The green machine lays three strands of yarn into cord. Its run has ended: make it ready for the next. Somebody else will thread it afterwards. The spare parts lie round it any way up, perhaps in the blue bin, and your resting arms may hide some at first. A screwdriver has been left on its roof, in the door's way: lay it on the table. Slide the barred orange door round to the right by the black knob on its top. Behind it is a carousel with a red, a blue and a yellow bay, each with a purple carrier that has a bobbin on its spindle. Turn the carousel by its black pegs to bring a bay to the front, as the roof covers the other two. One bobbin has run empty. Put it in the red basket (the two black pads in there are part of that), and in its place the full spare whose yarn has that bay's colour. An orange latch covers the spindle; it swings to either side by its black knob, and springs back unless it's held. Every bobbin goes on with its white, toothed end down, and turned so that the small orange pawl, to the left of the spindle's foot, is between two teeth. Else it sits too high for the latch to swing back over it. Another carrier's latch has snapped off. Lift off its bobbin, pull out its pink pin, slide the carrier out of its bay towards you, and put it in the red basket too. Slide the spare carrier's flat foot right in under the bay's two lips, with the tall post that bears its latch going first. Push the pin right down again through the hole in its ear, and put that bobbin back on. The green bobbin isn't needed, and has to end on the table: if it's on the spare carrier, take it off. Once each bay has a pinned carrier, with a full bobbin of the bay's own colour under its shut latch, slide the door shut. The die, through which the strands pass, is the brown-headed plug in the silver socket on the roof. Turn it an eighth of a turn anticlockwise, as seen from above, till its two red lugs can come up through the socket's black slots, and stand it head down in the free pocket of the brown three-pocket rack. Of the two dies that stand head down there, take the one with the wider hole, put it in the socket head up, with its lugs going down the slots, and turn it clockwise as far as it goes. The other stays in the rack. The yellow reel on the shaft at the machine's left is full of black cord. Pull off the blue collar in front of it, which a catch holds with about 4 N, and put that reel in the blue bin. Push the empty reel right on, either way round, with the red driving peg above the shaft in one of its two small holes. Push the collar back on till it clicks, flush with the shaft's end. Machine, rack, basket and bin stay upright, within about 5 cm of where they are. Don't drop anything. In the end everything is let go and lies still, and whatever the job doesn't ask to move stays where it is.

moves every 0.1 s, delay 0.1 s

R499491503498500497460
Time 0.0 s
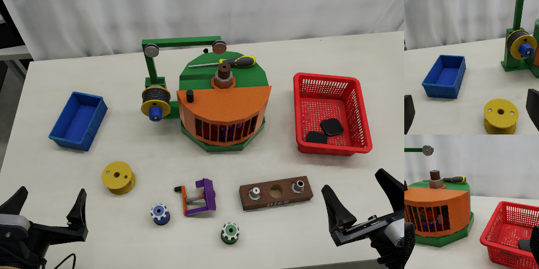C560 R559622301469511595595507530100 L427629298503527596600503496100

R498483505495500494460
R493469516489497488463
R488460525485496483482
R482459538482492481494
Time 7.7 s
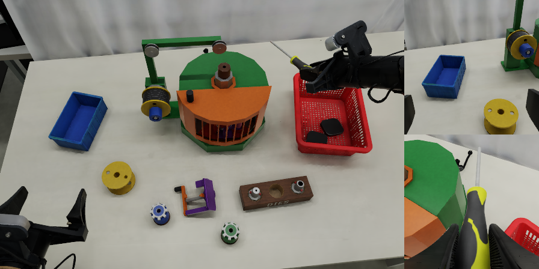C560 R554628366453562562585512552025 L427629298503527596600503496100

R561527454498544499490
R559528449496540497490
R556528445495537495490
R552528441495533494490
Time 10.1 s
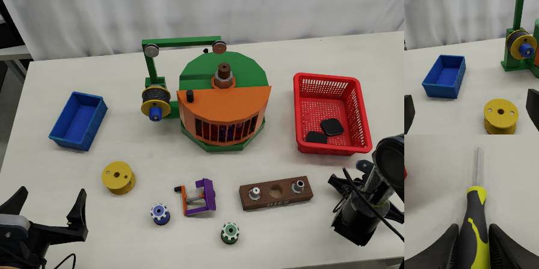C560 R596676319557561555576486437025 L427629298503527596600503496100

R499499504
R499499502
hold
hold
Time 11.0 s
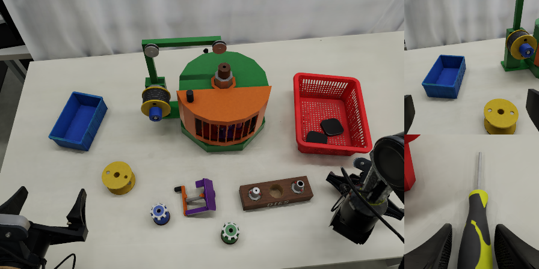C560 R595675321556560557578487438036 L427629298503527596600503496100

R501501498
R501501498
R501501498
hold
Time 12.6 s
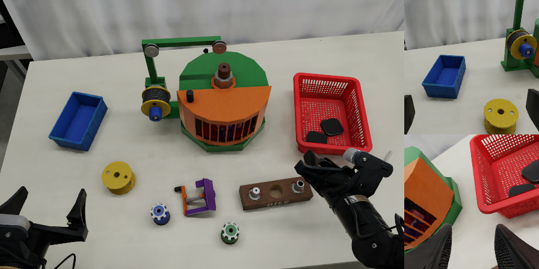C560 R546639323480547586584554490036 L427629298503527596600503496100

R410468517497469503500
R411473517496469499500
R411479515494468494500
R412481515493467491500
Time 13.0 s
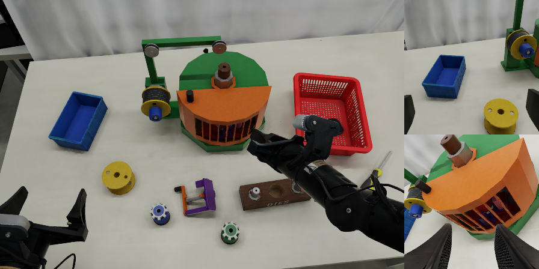C560 R520629329455548576581557512036 L427629298503527596600503496100

R420487517493467484500
R428493519494467479500
R449503524494473472500
R465509529495478468500
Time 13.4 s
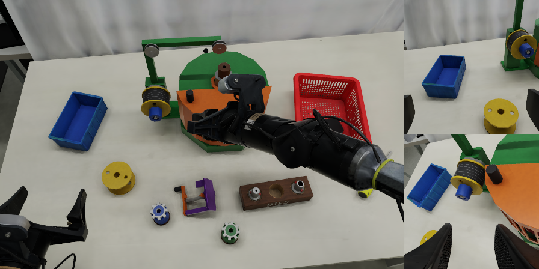C560 R492624336440561552580547538036 L427629298503527596600503496100

R488513537497487464500
R503514543499492462500
R514511538500498467500
R520507530500502473500
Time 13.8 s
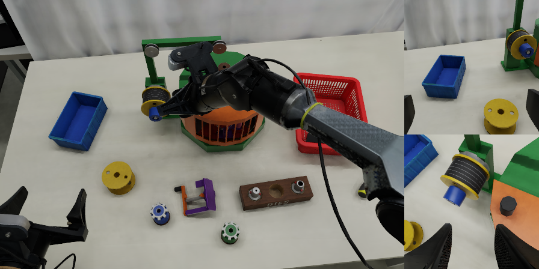C560 R484629348458581542585518550036 L427629298503527596600503496100

R517503516500502484500
R511500507500502492500
R507498502501501496500
R505496502
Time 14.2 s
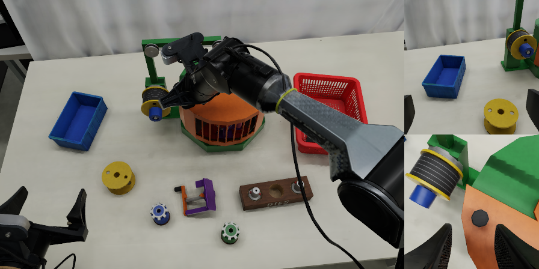C560 R487631354473587542587503550036 L427629298503527596600503496100

R505496502
R505496501
R504497500
R502498500
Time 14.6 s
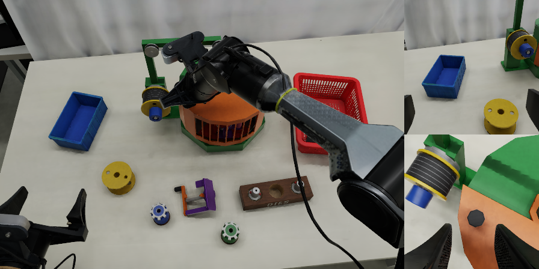C560 R488631354474587542587502550036 L427629298503527596600503496100

R501498500
R501497500
R500498500
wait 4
R497505505
R495512509
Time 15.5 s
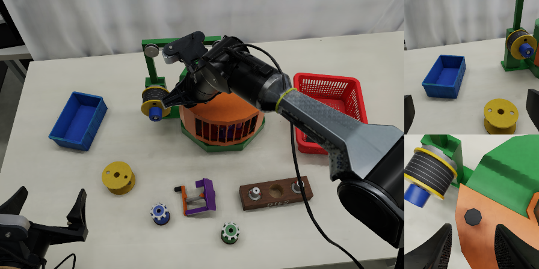C560 R489631355475587543587501549036 L427629298503527596600503496100

R493519512
R493526513
R495520510
R497511508
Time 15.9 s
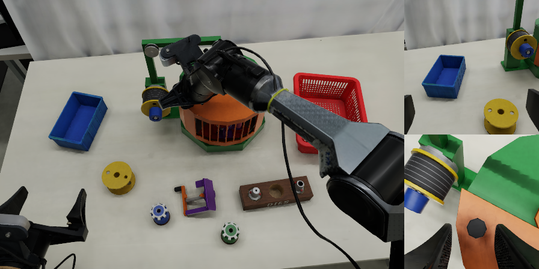C560 R487635356475587542587501550036 L427629298503527596600503496100

R499505506
R500503505
R500504505
R500504505
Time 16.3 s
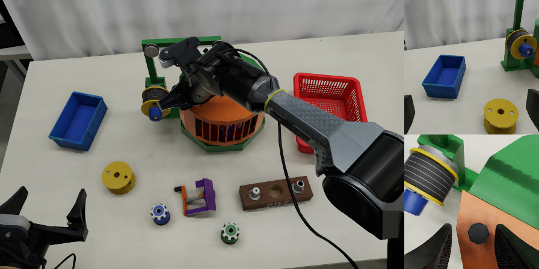C560 R486636357475587542587501550036 L427629298503527596600503496100

R500504504
R500503503
hold
hold
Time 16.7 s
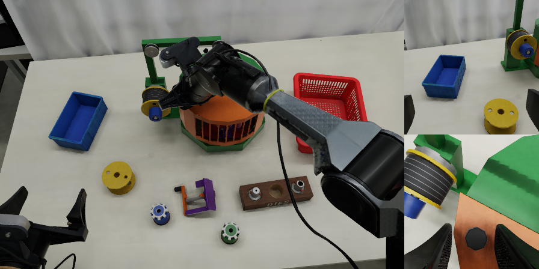C560 R486637358475587542587501549036 L427629298503527596600503496100

hold
hold
R500500500500500500477
R500500500500500500477
R500500500500500500488
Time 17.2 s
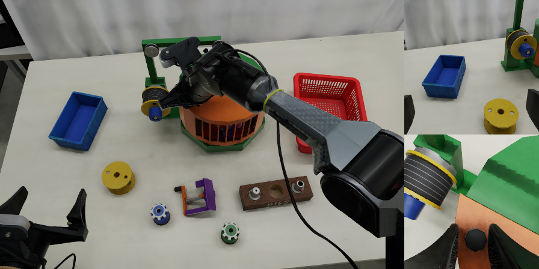C560 R486637358475587543587501549021 L427629298503527596600503496100

hold
hold
hold
R499500499500500500506
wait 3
R505500493
R510501486
R521502478
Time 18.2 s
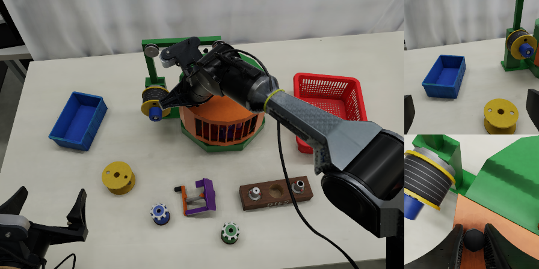C560 R487637358475586543587501550017 L427629298503527596600503496100

R531503472
R539503473
R544503478
R547503486
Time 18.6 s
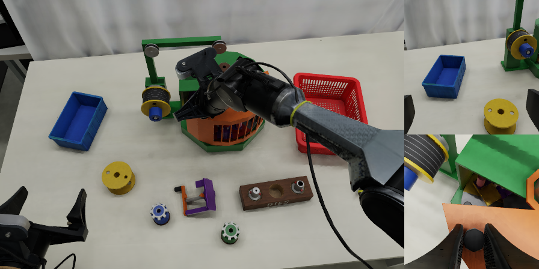C560 R495637351474586544587501550017 L427629298503527596600503496100

R549503492
R551503500
R552503507
R551502516
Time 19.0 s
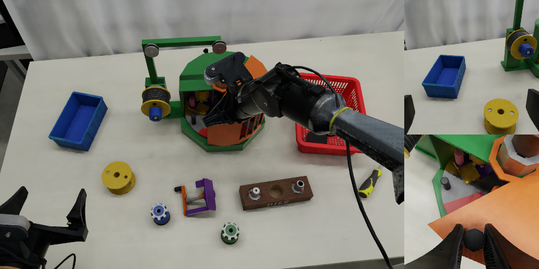C560 R509637348474586543586501551017 L427629298503527596600503496100

R549502523
R543501531
R537501536
R527500539
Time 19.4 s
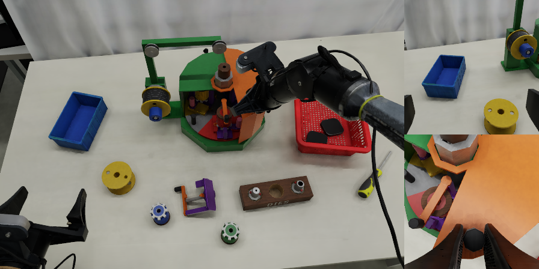C560 R523637356475587543587501550017 L427629298503527596600503496100

R520500541
R512500535500499500500
R505500529
R502500522
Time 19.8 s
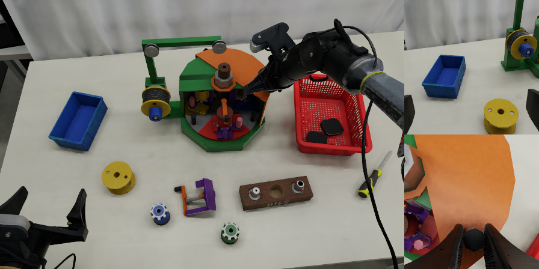C560 R530637369475587543587500549017 L427629298503527596600503496100

R500500518
R499500511
R499501505
hold
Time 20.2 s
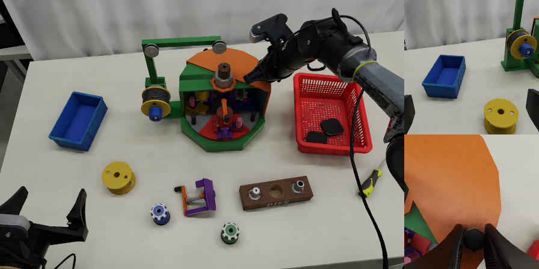C560 R530638374476587543587500549017 L427629298503527596600503496100

hold
hold
R499501501500500501514
R500501501500500501510
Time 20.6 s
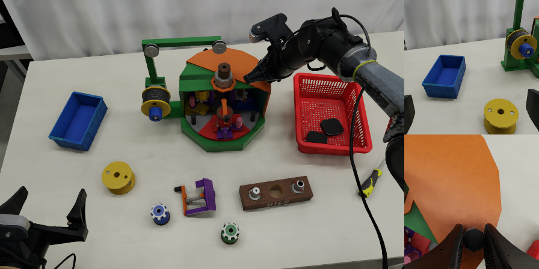C560 R530638374475587543587500550020 L427629298503527596600503496100

hold
hold
hold
hold
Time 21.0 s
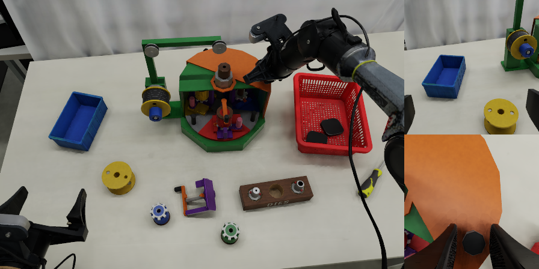C560 R530638375475587542587501550028 L427629298503527596600503496100

R502492496
R503486492
R496475479502499503500
R489466466504497506500
R471470453508496513500
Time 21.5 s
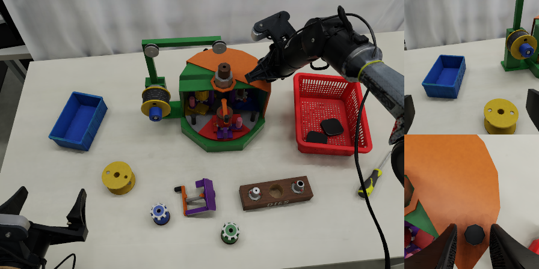C560 R530634372473586544587502550028 L427629298503527596600503496100

R456477448512495518500
R440490462514498521500
R433498479514501521500
R429508492515508521500
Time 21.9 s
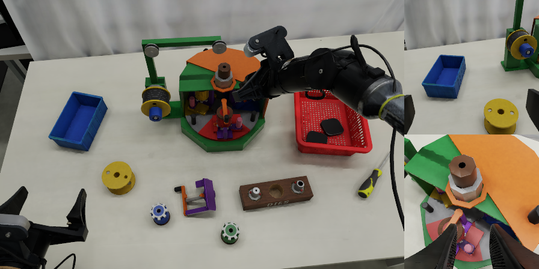C560 R516628358456573552584513553028 L427629298503527596600503496100

R430516497515513521500
R445529494514520516500
R461538488513525512500
R484544486515530501500
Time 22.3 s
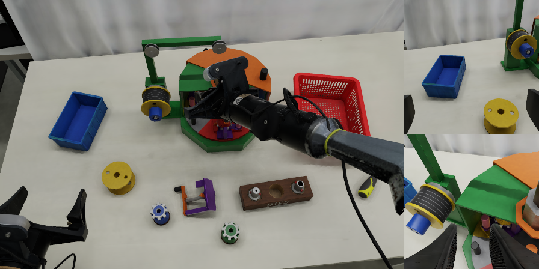C560 R493634355451553569587523544028 L427629298503527596600503496100

R498546486517533494500
R500548496516531487500
R496549506513528484500
R494537510509520487500
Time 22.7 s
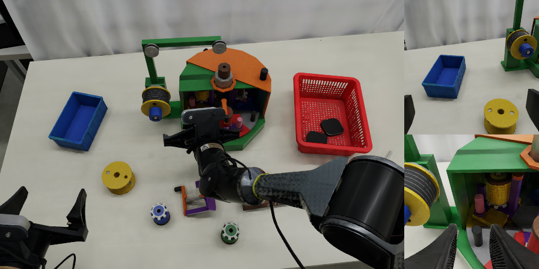C560 R489650352482540590598512515028 L427629298503527596600503496100

R495526508505513490500
R497512503502506495500
R497504501501502498500
R497500499
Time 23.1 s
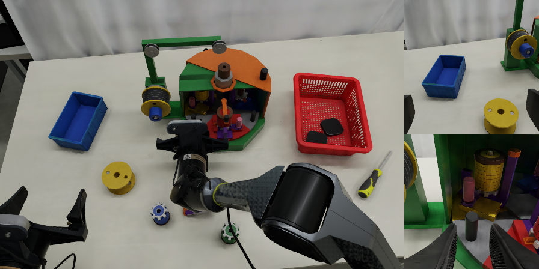C560 R488659355500536593600502500028 L427629298503527596600503496100

R497500498
R497500498
R497500498
R497500498
R498500499
hold
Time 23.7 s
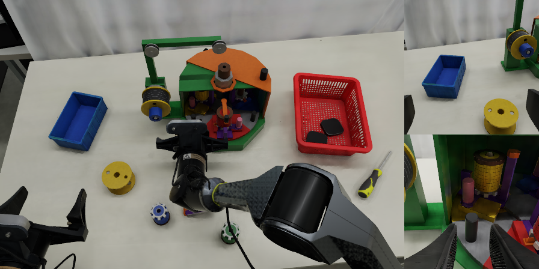C560 R488659355500535594600502499028 L427629298503527596600503496100

hold
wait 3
R500502507501500499500
R501504514
R502506520
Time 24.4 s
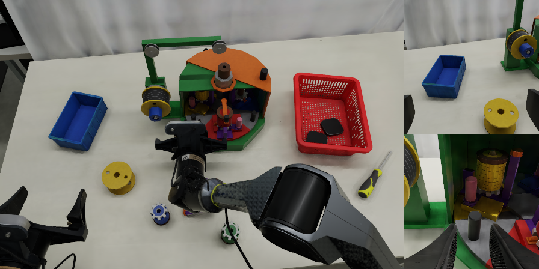C560 R487660355500535594600501500028 L427629298503527596600503496100

R503506523
R502505516
R499504508
R498502503
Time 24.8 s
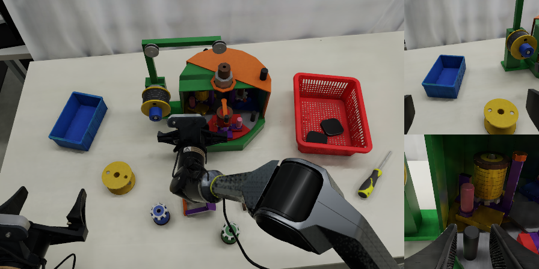C560 R488661361501534594600501498028 L427629298503527596600503496100

R498502502
R498502502
R498502502
R499501501
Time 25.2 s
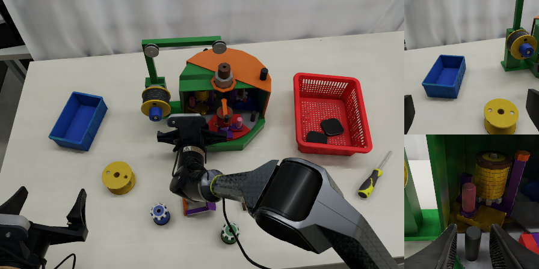C560 R488662361501534594600501499028 L427629298503527596600503496100

hold
hold
hold
hold
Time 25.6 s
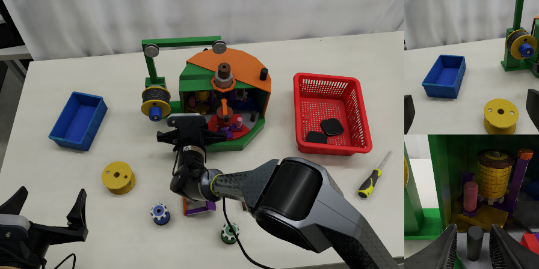C560 R487662361500535594600501500028 L427629298503527596600503496100

R501500500500500500484
R501500500500500500484
R501500500500500500492
hold
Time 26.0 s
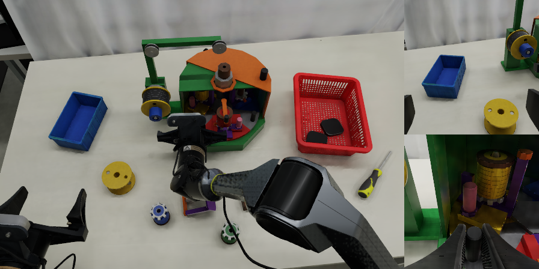C560 R488662361500535594600501500013 L427629298503527596600503496100

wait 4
R504500494499497500500
R507501488498493499500
R512502483497491499500
R516502480495490500500
